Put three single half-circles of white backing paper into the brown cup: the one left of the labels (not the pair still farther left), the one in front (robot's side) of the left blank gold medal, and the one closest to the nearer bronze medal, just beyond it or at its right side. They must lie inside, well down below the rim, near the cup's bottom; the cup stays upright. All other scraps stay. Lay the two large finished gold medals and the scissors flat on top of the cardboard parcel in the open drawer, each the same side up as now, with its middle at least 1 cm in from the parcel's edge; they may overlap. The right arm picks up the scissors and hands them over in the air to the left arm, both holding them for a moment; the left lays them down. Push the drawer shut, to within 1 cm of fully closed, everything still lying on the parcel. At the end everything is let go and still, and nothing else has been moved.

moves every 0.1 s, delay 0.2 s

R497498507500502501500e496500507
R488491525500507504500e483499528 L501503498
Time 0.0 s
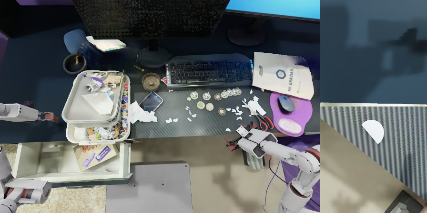C575 R583669265496595530574483565078e616653192 L382668278500600500600500506078e378646215

R477480546500514507500e468495552 L501503498
R465468560499517509500e456486571 L501501499
R456458563499517509500e450475578 L500501499
R449449560499516508500e448465576
R450447549499513506500e451460567
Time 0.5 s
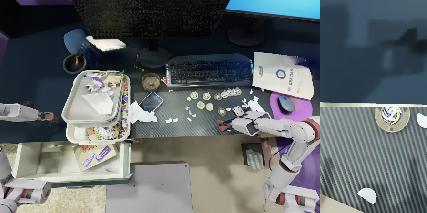C575 R570658287493596529591494542078e602648213 L382668278500600500600500506078e378646215

R458453536499510503500e460462551
R472469521500505501500e475474530
R487486509e489489511
R496497502
R498500500
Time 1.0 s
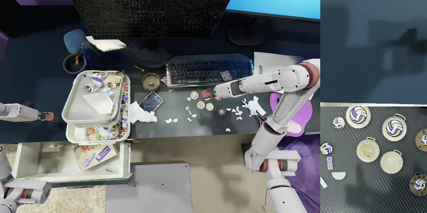C575 R553639302492596529597500526078e584634237 L382668278500600500600500506078e378646215

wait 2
R498499501
hold
L500500499499502499500e499500500
L499501495498506496500e496500499
L498501492497512493500e493500498
L497500488496517490500e490499498
L497499486497520486500e487498497
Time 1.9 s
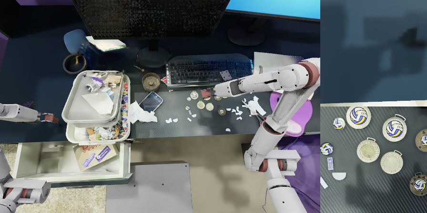C575 R553639302492596528596500526078e584633237 L382669276508600496599492492078e376646214

L497496486499522484500e486498497
L496492485500523483500e486497497
L496490486502523483500e486497498
L497489489505520484500e488498497
L497488491506517486500e489498497
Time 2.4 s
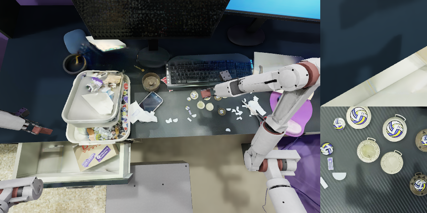C575 R553639302492596528596500526078e584633237 L382666268532594488582466455078e370646213

L497490492505513489500e491498498
L497494495503508494500e495498499
L499497499501503498500e498499501
L500499500
hold
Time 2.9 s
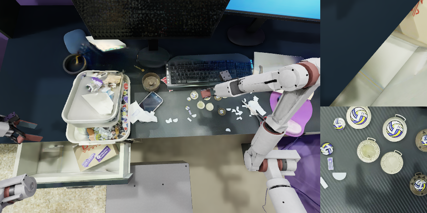C575 R553639302492596528596500526078e584633237 L381662265544589487566458437078e366645212

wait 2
L500500498500502498500e499500499
L500500492501506494500e498502496
L500499486503511488500e496503492
L500497481505515482500e494504489
L498494477509518478500e493505486
